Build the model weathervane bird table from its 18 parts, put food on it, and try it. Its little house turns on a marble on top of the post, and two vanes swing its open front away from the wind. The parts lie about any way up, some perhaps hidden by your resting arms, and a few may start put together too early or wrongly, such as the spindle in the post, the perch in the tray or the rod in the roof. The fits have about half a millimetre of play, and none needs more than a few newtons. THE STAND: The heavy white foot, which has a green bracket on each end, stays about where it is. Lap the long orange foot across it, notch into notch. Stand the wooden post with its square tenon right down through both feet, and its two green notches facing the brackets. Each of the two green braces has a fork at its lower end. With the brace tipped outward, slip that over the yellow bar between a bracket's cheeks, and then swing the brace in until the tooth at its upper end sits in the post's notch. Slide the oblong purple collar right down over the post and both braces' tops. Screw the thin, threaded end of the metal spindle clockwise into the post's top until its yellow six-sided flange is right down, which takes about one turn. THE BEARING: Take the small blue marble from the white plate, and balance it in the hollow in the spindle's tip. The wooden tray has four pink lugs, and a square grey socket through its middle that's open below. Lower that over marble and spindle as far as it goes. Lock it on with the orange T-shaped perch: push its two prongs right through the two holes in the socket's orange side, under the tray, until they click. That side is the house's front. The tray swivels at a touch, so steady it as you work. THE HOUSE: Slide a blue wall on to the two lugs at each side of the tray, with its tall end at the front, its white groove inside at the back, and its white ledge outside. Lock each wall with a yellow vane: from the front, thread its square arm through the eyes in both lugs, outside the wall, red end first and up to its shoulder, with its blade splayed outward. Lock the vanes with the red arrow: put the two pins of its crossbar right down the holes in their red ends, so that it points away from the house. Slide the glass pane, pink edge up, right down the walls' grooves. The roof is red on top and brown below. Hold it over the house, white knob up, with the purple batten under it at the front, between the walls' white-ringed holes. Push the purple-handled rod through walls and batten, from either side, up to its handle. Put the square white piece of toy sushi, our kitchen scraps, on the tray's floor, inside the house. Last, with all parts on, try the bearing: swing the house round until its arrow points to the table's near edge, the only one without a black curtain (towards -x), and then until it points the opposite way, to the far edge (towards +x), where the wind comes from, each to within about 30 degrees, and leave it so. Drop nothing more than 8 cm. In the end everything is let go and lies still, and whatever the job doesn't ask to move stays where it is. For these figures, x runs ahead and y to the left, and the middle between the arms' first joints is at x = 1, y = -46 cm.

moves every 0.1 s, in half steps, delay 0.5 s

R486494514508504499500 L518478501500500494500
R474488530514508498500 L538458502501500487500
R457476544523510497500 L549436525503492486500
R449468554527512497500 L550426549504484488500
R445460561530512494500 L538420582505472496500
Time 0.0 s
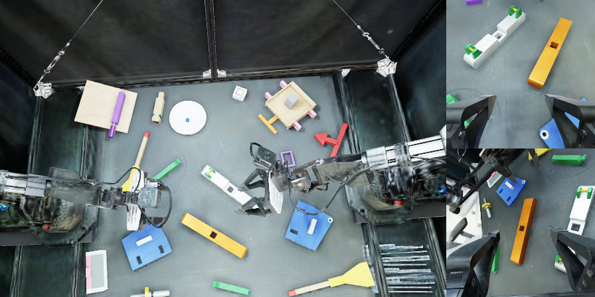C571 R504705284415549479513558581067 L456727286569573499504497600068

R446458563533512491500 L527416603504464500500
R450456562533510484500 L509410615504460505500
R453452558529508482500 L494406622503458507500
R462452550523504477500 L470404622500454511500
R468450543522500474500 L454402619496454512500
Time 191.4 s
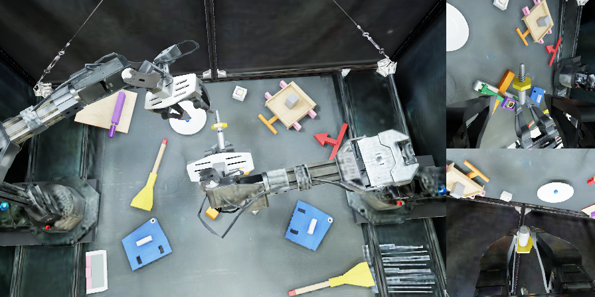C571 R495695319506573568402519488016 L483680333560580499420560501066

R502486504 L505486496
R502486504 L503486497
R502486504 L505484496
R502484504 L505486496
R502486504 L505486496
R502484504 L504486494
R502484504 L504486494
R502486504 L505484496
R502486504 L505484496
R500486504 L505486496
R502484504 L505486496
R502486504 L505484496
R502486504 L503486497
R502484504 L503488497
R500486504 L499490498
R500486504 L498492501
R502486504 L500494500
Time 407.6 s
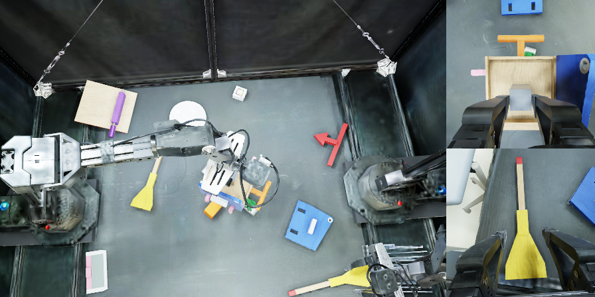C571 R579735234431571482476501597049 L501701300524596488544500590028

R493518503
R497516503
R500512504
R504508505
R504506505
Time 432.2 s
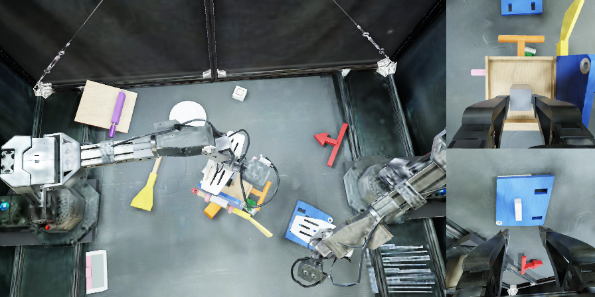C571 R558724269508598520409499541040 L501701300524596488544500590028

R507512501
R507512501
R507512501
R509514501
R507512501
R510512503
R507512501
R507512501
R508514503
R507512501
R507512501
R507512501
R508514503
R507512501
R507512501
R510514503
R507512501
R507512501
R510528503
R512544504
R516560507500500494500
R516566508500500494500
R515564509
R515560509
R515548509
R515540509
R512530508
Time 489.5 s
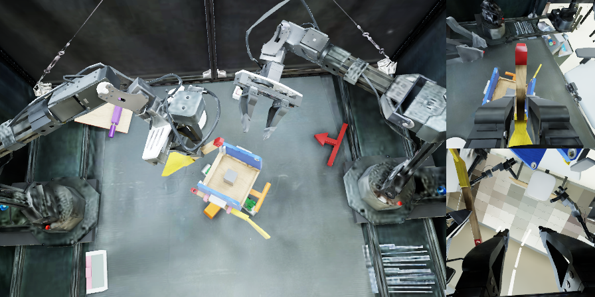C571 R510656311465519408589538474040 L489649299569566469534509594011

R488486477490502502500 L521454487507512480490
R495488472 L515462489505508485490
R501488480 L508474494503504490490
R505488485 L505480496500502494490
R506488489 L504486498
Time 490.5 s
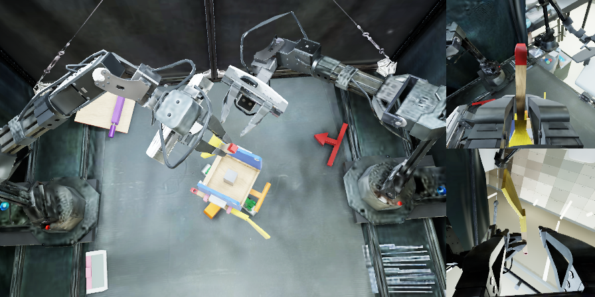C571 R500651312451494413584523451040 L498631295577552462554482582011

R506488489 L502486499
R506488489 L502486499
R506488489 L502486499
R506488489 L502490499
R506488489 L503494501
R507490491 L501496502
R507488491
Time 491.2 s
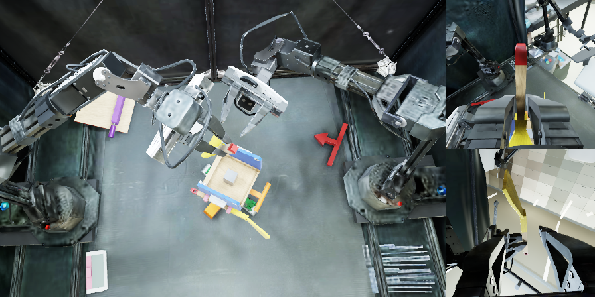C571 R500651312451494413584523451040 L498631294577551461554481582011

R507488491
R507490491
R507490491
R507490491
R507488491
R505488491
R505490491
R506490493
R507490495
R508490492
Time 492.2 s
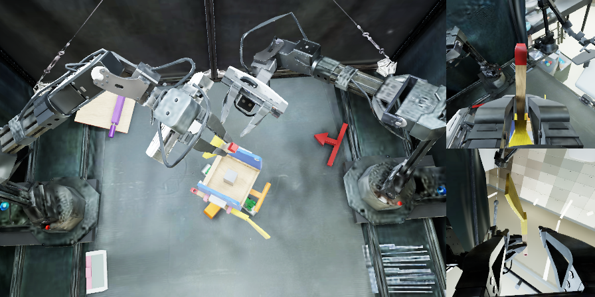C571 R500651312451494413584523451040 L499629294577550461554481582011

R502486480
R495482467502500504500
R491476456504500505500
R488476449505500507500
R487480453502500506500
R485486459
R489492468
R492492475
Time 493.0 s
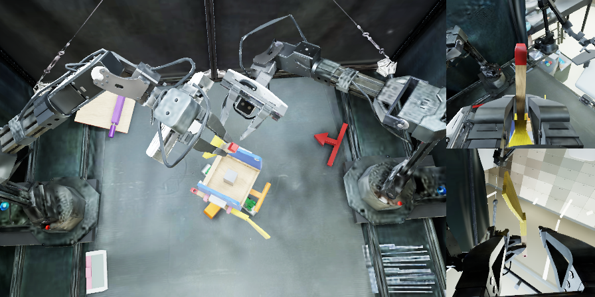C571 R499650308451494413584524451040 L499629294577550461554481582012

R497490482
R497490488
R501490491
R504490494
R504490494
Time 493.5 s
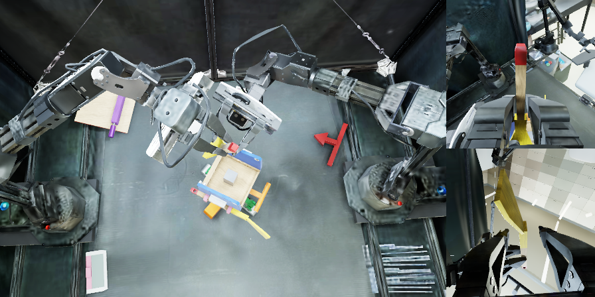C571 R495649300451494413584524452040 L499629294577550461554481582012

R505492496
R503492497
R503492497
R503494497
R502494495
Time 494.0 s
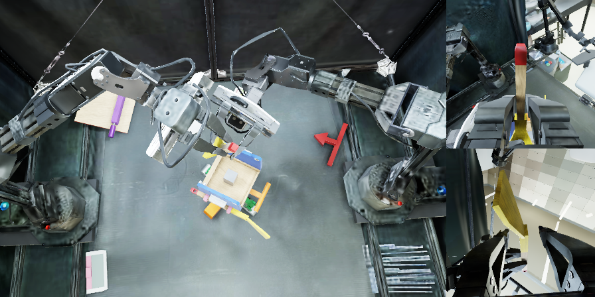C571 R495648299451494413584525451040 L499629294577550461554481582012

R503494497
R503496497
R503494497
R503494497
R503494497
R502494495
R503494497
R503494497
R501496497
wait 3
R498502501503500501483
R497504503503500501483
R497504503503500501490
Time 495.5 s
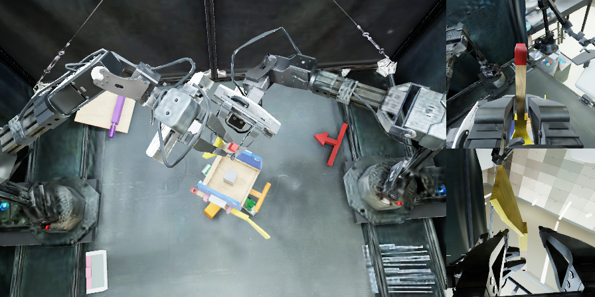C571 R495647298451494413584525452040 L499629294577550461554481582012

R497504503
R497504503500500500475
R497504503500500500475
R497502503502500499488
R497504503500500500488
R497504503500500500489
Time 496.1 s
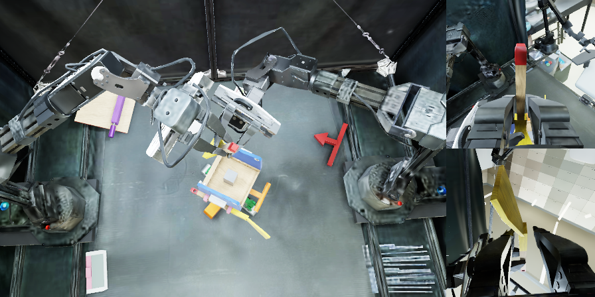C571 R495648298451494413584526452024 L499629294577550461554481582012

R497502503
R497504503
R497504503
R498504501
R497504503
R497502503
R497504503
R497504503
R498504501
R497502503
R497504503
R497504503
R497504503
R497504503
R497504503
R497504503
R497504503
R497504503
R499504503
R497504503
R497504503
R497504503
R498504501
R498504501
R497504503
R497502503 L500500500500500500532
L500500500500500500532
R498504501 L499500498500500500524
R498504501 L500498500500500500505
R497504503
R498504501
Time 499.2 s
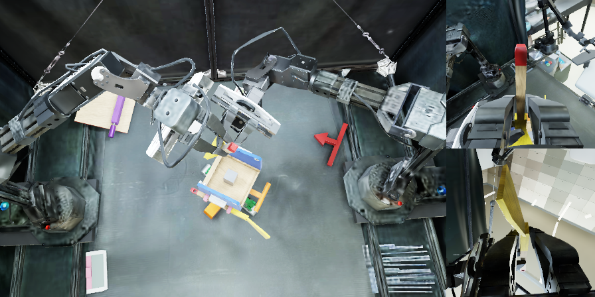C571 R495647298451494413583526452011 L499629294577550461554481582018

R497504503
R497504503
R497504503
R497504503
R497504503
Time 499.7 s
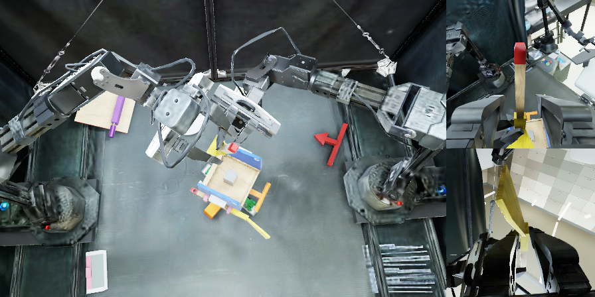C571 R495647298451494413583527452011 L499630294577550461554481582042

R498504501
R497504503
R497504503
R496504502
R497504503
R497504503
R497504503
R497504503
R497504503
R497504503
R496502502
R497504503
R498504501
R497504503
R497504503
R497504503
R497504503
R497504503
R497504503
R497504503
R495506504
R497504503 L487492505
R497504503 L473484513
R497504503 L452472524
R497504503 L435462531501500502500
R507502517 L449514523505496522509
R515502531 L474574515508494540509
R532502552 L497622503511494554505
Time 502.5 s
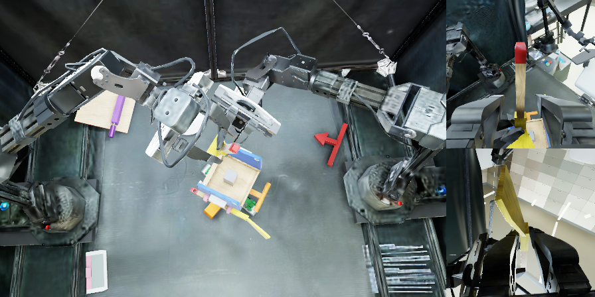C571 R495647298452494413583527452011 L498630295577551461554482582042

R547500572 L511644500514494559500
R572496581 L513646499515492559500
R594492580 L512646502517492558500
R618488555 L508632503519492551500
R631490530 L506620500520494544500
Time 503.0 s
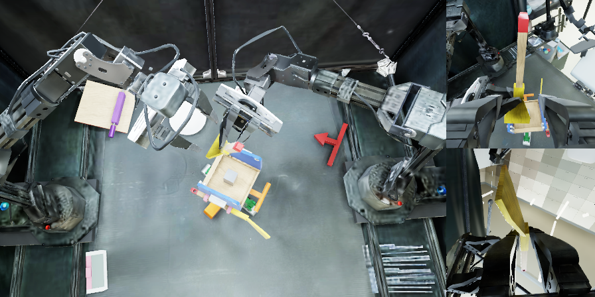C571 R498647301453494412584527453011 L490637301567566466552490585050

R635490486 L504602498516496534500
R631492455 L504590498516496528500
R614494431 L503570497509498518500
R603498419 L506558493506500508500
R585502417 L501538493
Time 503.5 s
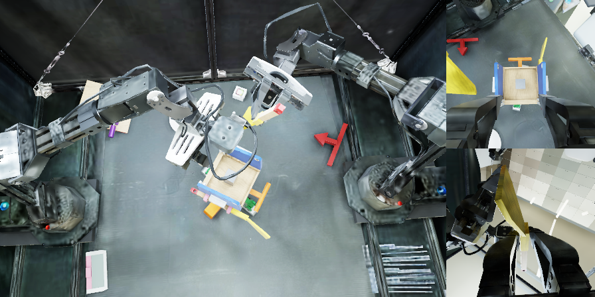C571 R518645314452493412584527452011 L494666302538590480548499588050

R570504424 L500528494
R556504431496502495490 L497518493
R545504442496502495490 L495510493
R533504458494502496490 L495508493
R523504467494502496490 L493506494
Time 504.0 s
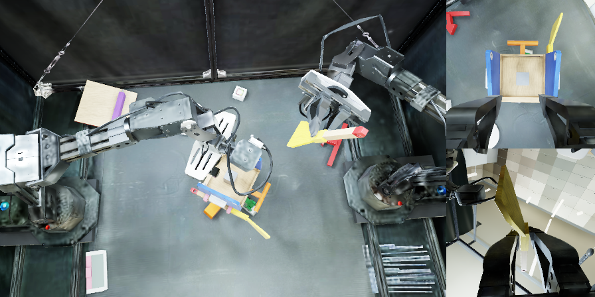C571 R544642299453494412583529453011 L496680302529595487546499589050

R513506479493502494490 L494504492
R506506489493502494490 L493504494
R498506501493502494490 L493506494
R494506507493502494490 L493506494
R493506509493500494490 L494504496
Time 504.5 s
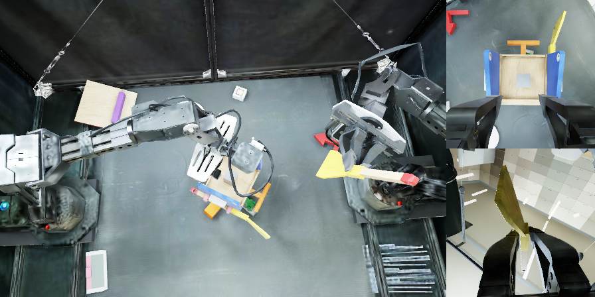C571 R555641284453495412583530453011 L497681302529595487545499589050

R491504510493500494490 L493504494
R492504512493502494490 L493504494
R491504510493500494490 L495504493
R491504510493500494490 L493504494
R492504512493502494490 L493504494
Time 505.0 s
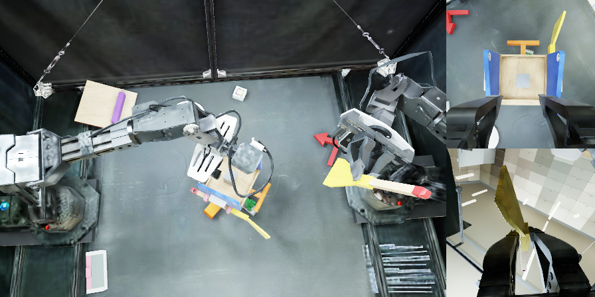C571 R557641281452495412583530453011 L497682302529595487546499589050

R492506512493500494490 L493504494
R490506513494502496490 L493504494
R490506513493502494490 L493502494
R490506513493502494490 L493504494
R490506513493502494490 L493502494
R492506512493500494490 L493504494
R492504512494500496490 L493504494
R490506513494502496490 L493502494
R490506513493502494490 L493504494
R492506512493500494490 L493502494
R492504512494502496490 L493504494
R490506513493502494490 L493502494
R490506513493502494490 L496500495
R490506513493500494490 L494502496
R490504513493502494490 L494502496
R491504510493500494490 L497502497
R492506512493500494490 L497502497
R490506513494502496490 L500518494
R490506513493502494490 L504538490500502504500
R490506513493502494490 L507554486
R492504512493502494490 L509566485
R490506513494500496490 L510564487
R491506510494500496490 L511560489
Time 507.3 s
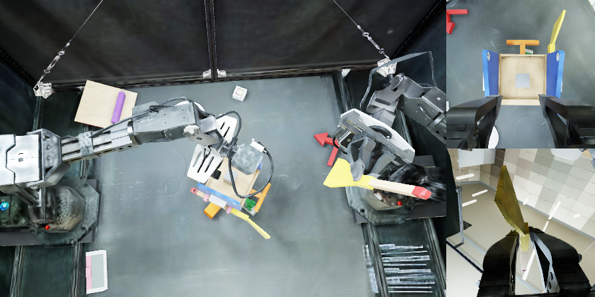C571 R557641281452495412583530453011 L497683302528595487546499589050

R490506513493502494490 L508546488
R492504512493502494490 L505536491
R490506513493502494490 L501526491
R490506513494502496490 L500518494
R490506513494502496490 L498510494
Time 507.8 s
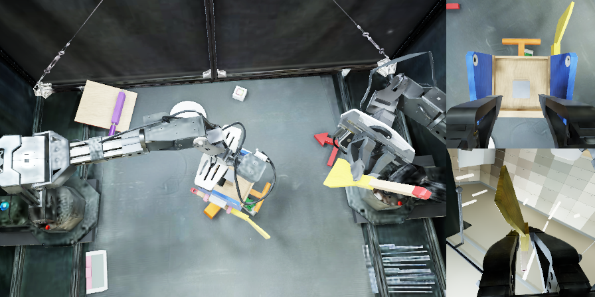C571 R557641281452495412583530453011 L499695300527595487546500589050

R492506512493500494490 L498506494
R492504512493500494490 L496504495
R490506513491502495490 L497504497
R490506513493502494490 L496504495
R490504513494502496490 L494502496
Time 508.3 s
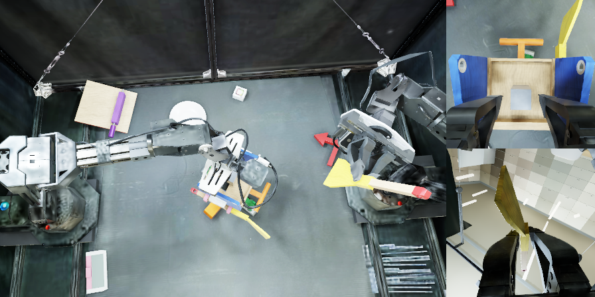C571 R557641281452495412583530453011 L501699299527595487545500589050

R492504512494500496490 L496502495
R490506513493502494490 L496502495
R490504513494502496490 L496502495
R490506513494502496490 L494504496
R490506513493500494490 L494502496
R491506510493500494490 L497500497
R490504513494502496490
R490506513494502496490
R492506512493500494490
R492506512493500494490 L497500497
R490504513494502496490
R490506513493502494490
R490506513493502494490
R491506510493500494490
R491506510493500494490 L500496500
R492506512493500494490 L500496500
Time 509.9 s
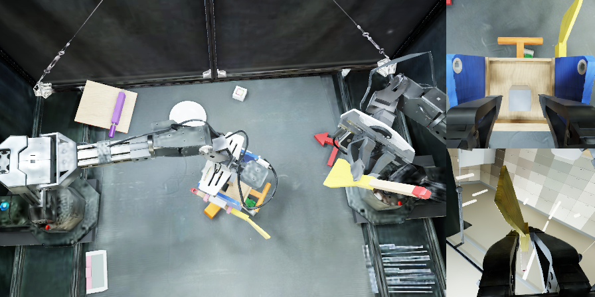C571 R557641281452495412583530453011 L500700299526596486546500589050

R490506513493502494490
R490506513493502494490
R490506513494502496490
R492506512493500494490 L500498500500500500460
R492506512493500494490 L500498500500500500460
R490506513493502494490 L501498502500500500464
R490504513494502496490 L502496499500500500474
R490506513493502494490 L502498499500500500474
R492506512493500494490 L501498502500500500474
R492506512494500496490 L503496501
R490506513493502494490 L503496501
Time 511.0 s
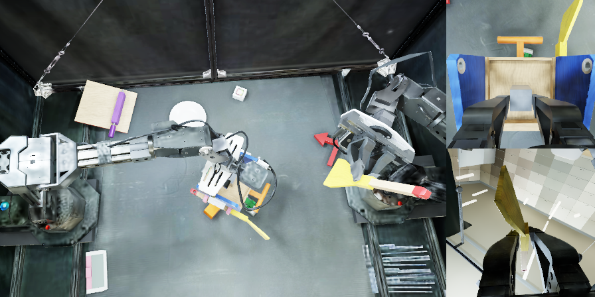C571 R557641281452495412583530453011 L500701298526596486547500589028

R490506513493502494490 L503496501
R490506513493502494490 L503496501
R490506513493502494490
R492506512493500494490
R490506513493500494490 L503498501
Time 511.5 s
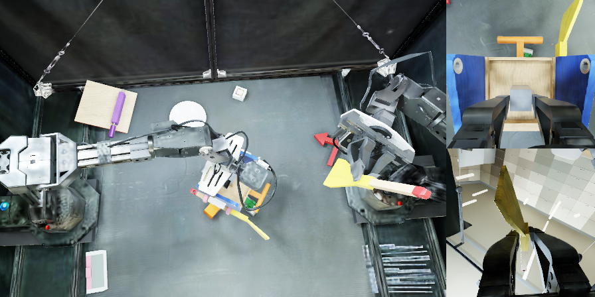C571 R557641281452495412583530453011 L500701298525596486547500588028

R490506513493502494490 L504496500
R490506513494502496490 L504498500
R491506510493500494490
R492506512493500494490 L503496503
R492506512493500494490 L504496500
R490506513493502494490
R490504513494502496490
R490506513494502496490 L503496503
R490506513494502496490
R490506513493500494490
R492506512493500494490
R492506512493500494490
R491506510494502496490
R490506513494502496490
R490506513493502494490
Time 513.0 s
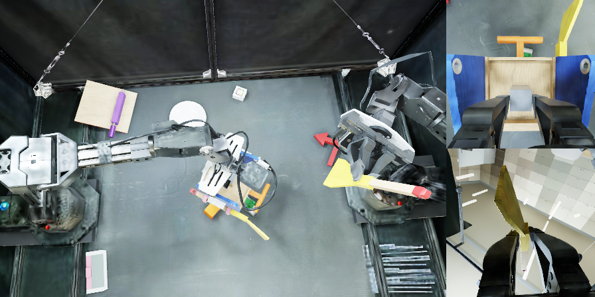C571 R557641281452495412583530453011 L500700298525596486547500588028

R492504512494500496490
R491504510494500496490
R490506513493502494490
R490504513494502496490 L499500498500506500490
R492504512494500496490 L499500498500512500490
R490504513493502494490 L498500501500518500490
R490506513493502494490 L498500501500522500490
R490504513494502496490 L498500501498524501490
R492504512494500496490 L498500501498524501490
R490504513493500494490 L498500501498520501490
R490506513493502494490 L498500501500518500490
R490506513494502496490 L498500501500510500490
R491504510494500496490
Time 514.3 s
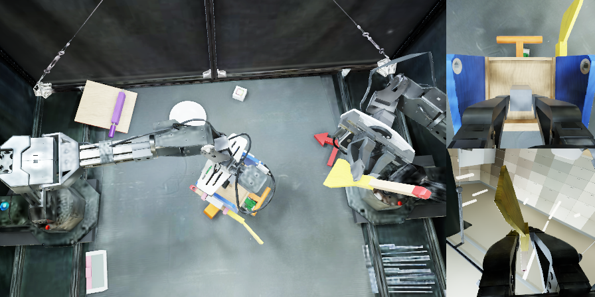C571 R557641281452495412583530453011 L500700298523596484559499581028

R490504513493500494490
R492506512493500494490
R492506512494500496490
R490506513494502496490
R490504513494502496490
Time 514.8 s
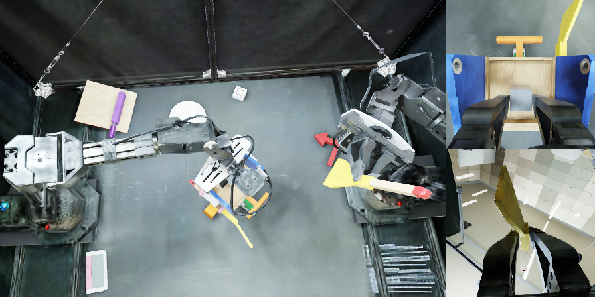C571 R557641281452495412583530453011 L500700298521596481568499574028

R490506513494502496490
R490504513494502496490
R490506513493500494490
R492506512494500496490
R490506513493502494490
R490506513494502496490
R490506513494502496490
R490506513493500494490
R490506513493500494490
R492506512494500496490
R492506512494502496490
R490506513494502496490
R490506513493502494490
R490506513494502496490
R490504513493500494490
R490506513494502496490
R490504513494502496490
R490506513493502494490
R496506512501496497490
R503508512511492500490
R510510513524486505490
R515514515532480509490
R519518516541470516490
R524522516549464519490
R524526512552456526490
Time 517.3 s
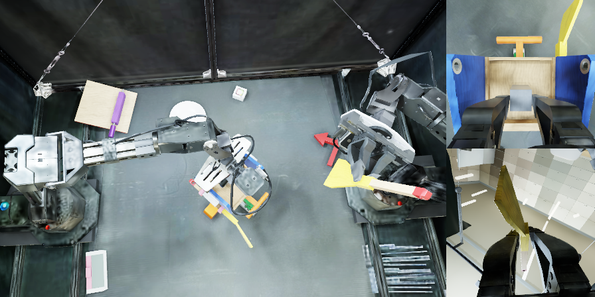C571 R558641281454497411584532456011 L500700298521596481568500573028

R523532510551450529490
R518536508547444530490
R515536509547442530490
R511540506543442532490
R509542507540440533490
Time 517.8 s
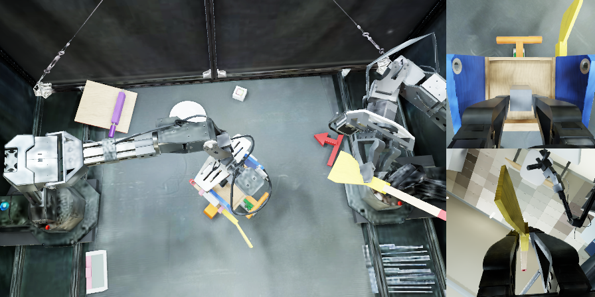C571 R564644281474524406582556492011 L500700298521596481568500573028

R504544505535438533490
R500546504534436531490
R497548503531434533490
R494550502529434534490
R492552501526432532490
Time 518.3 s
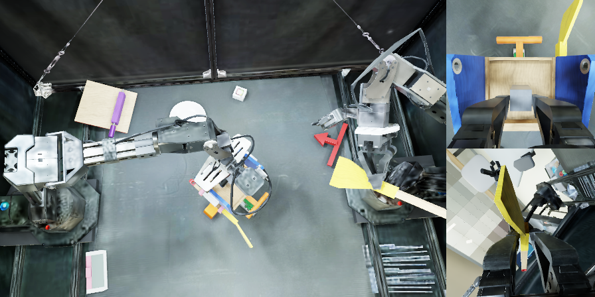C571 R570652280505554416553570548011 L500700298521596481568500573028

R489552500526432531490
R488556498524430531490
R487556499523430529490
R486560497522428528490
R485562495521428526490
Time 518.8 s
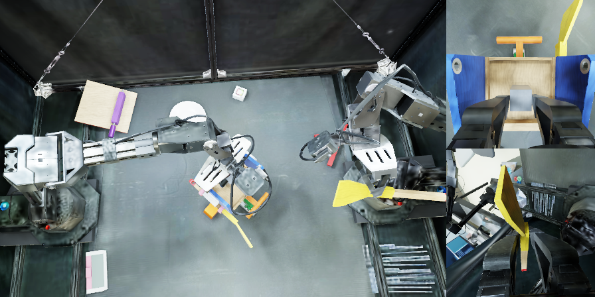C571 R571661279524576440497562578011 L500700298521596481568500573028

R484566493521426524490
R482566494521426524490
R482568492520424522490
R480568493520426522490
R479570491520426522490
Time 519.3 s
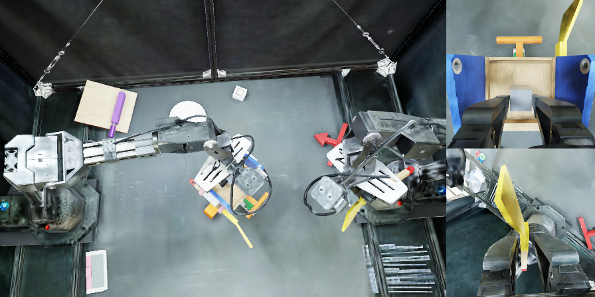C571 R570671278527591469438541566011 L500700298521596481568500573028

R478572489519424520490
R477572490519422520490
R477574490521422519490
R474574489521424519490
R474574489521426519490
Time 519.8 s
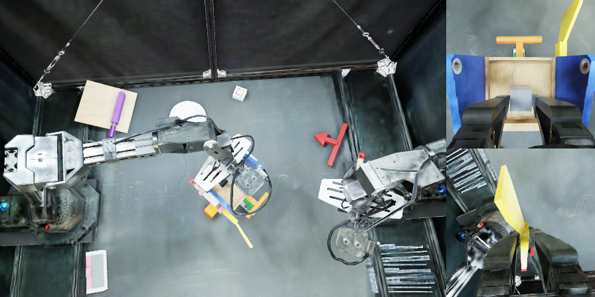C571 R568684275518598495404518520011 L500700298521596481568500573028

R475568491520434518490
R475564493519440516490
R477558497518448512490
R476554499517454510490
R473538513515472505490
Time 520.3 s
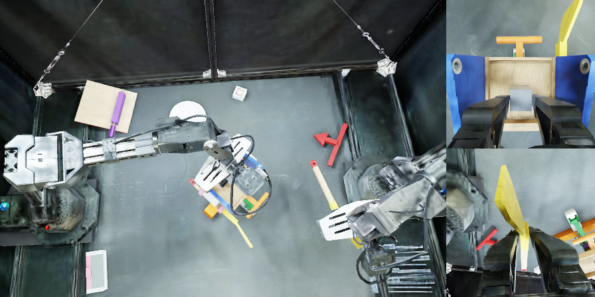C571 R563698272498599512408503460011 L500700298521596481568500573028

R467524524510486503490
R470516527506496500490
R477514527506502498490
R486514519507502497490
R491512510506502498490
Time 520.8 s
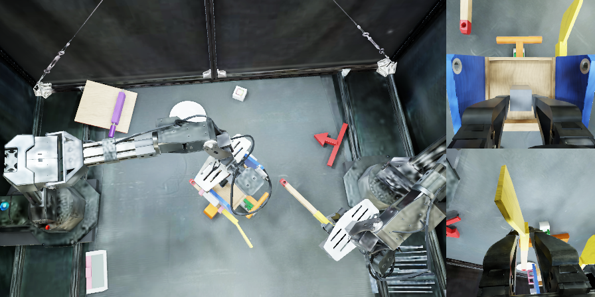C571 R559707270482597517431499428011 L500700298521596481568500573028

R494512507
R495510509
R495510509
R495510509506502498490
R495510509
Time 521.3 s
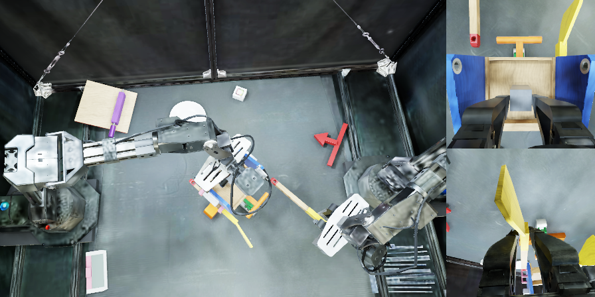C571 R555708273481597517433500426011 L500700298521596481568500573028

R495510509506502498490
R495512509
R495512509
R495510509
R495510509
R495510509
R495510509
R495512509506502498490
R495510509
R495510509506502498490
R495510509
R495510509
R495510509
R495510509
R495510509
R495510509
R495510509
R495510509
R489510511506500500490
R485512517508500499490
R481514521508502499490
R479516524507502497490
R481514521507502497490
R480512519507502497490
R481510517506500500490
R482510514
R486508512
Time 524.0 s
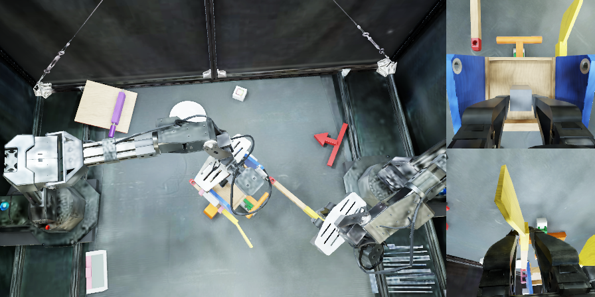C571 R554709275481596518433501426011 L500700298521596481568500573028

R489508511506502498490
R490508508506502498490
R490508508506502498490
R490506508
R490506508
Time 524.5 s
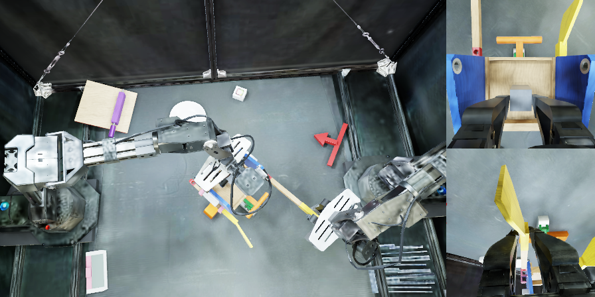C571 R551709277481596519433502426011 L500700298521596481568500573028

R492506508
R492506506
R492506508
R492506506
R492506508
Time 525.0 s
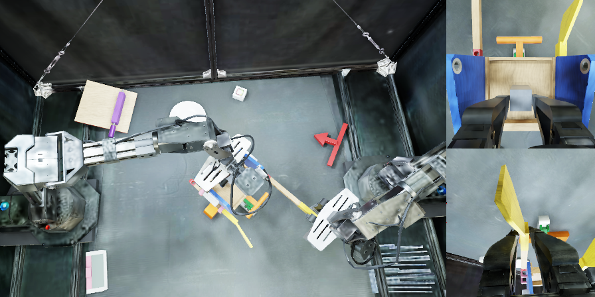C571 R551710277482596520433503426011 L500700298521596481568500573028

R492506508
R492506508
R492504506
R492506508
R492506508
R494504507
R495502504
R496502502
R497502503
R496502502
hold
R499502503
R497502503
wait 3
R494500500
R493498499501500502490
R493496499
R493496499498500501490
R495498498
R496500500
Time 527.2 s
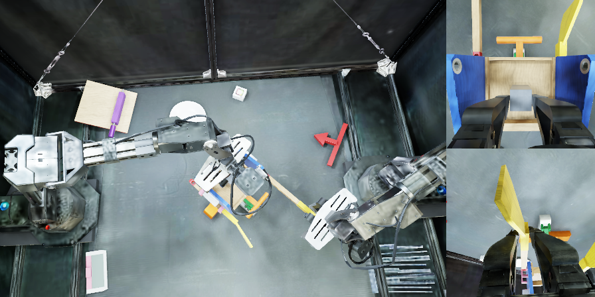C571 R550710278483596522433504426011 L500700298521596481568500573028

hold
hold
hold
hold
R498500501
